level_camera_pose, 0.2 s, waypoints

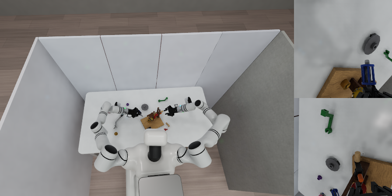R 174 1209 524, -64 75 15, 38 49 -79, 24. L -51 1246 525, 76 64 12, 37 -57 73, 9. Camera 1356, 1 88 48, 100 -1 0
R543802381436575515538549421024 L487812381576564512537443573009

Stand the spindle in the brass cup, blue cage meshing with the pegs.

R544802381436575516539549422024 L490812377584551519511451587000
